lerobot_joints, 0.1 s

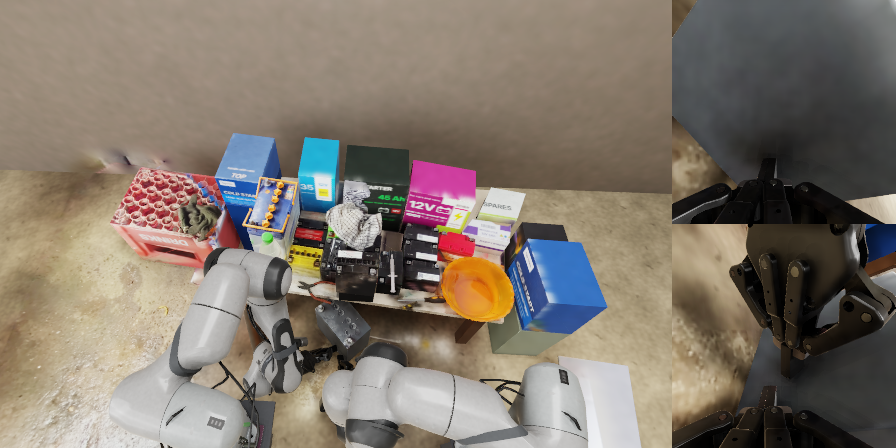R joints 78 89 3 -98 -118 104 116, 278 53 51, 91 24 -33, 39 -28 88, 0. L joints -11 83 -5 -123 -145 100 143, 307 79 70, 51 -73 -45, -22 -62 75, 0. Camera -87 36 1490, 55 4 -83, 6 -100 -1
{"right_j1.pos": 77.8, "right_j2.pos": 88.7, "right_j3.pos": 2.6, "right_j4.pos": -98.3, "right_j5.pos": -118.0, "right_j6.pos": 104.2, "right_j7.pos": 116.1, "right_grip.pos": 0, "left_j1.pos": -10.9, "left_j2.pos": 83.3, "left_j3.pos": -5.3, "left_j4.pos": -123.4, "left_j5.pos": -144.7, "left_j6.pos": 99.8, "left_j7.pos": 143.4, "left_grip.pos": 0}

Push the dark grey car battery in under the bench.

{"right_j1.pos": 76.3, "right_j2.pos": 88.9, "right_j3.pos": 1.2, "right_j4.pos": -99.6, "right_j5.pos": -117.3, "right_j6.pos": 103.9, "right_j7.pos": 117.1, "right_grip.pos": 0, "left_j1.pos": -10.8, "left_j2.pos": 82.7, "left_j3.pos": -7.3, "left_j4.pos": -122.2, "left_j5.pos": -144.8, "left_j6.pos": 98.4, "left_j7.pos": 143.1, "left_grip.pos": 0}
